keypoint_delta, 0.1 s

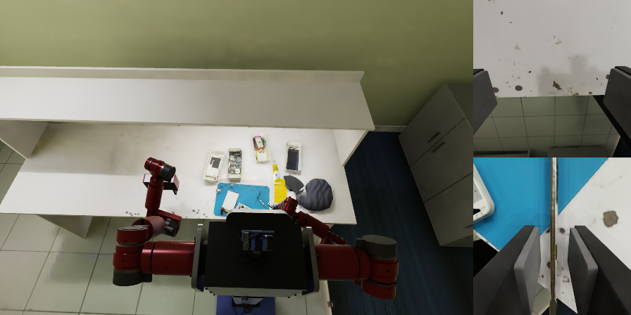R 182 1308 473, -18 97 17, 80 4 60, 19. L -368 1194 550, 2 100 0, 100 -2 -3, 78. Camera 1329, -1 85 53, 100 1 0

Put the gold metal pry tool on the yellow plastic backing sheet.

R500502501504500502497500496
